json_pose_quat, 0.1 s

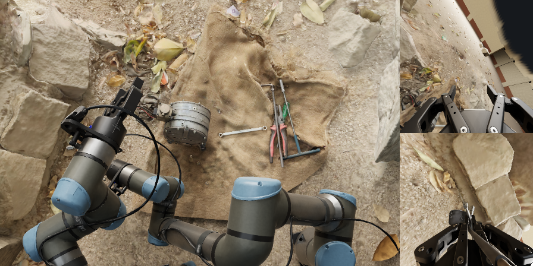R 503 379 122, 51 71 -48, 58 11 80, 11. L 601 137 538, 77 -51 -39, 0 -61 79, 80. Camera 352 33 1439, 11 -3 -99, -25 -97 0
{"right": {"position": [0.503, 0.379, 0.122], "rotation": [0.053, 0.428, 0.745, 0.509], "gripper": 0.011}, "left": {"position": [0.601, 0.137, 0.538], "rotation": [0.399, 0.814, 0.184, 0.380], "gripper": 0.080}}

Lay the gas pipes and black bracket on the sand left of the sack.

{"right": {"position": [0.508, 0.375, 0.112], "rotation": [0.053, 0.428, 0.745, 0.508], "gripper": 0.000}}
